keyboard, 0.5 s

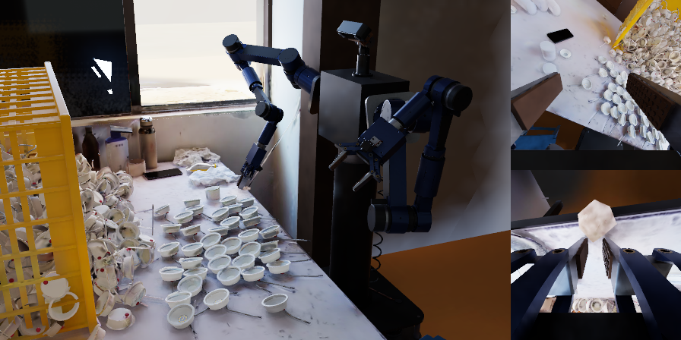R -61 825 2083, -45 88 -11, 23 -1 -97, 18. L 215 476 1237, -72 65 -25, -61 -40 68, 75. Camera 845, 0 34 94, 100 0 0

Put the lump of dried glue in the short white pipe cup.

R> d7 r15 w3 i3 q2 l9 z12
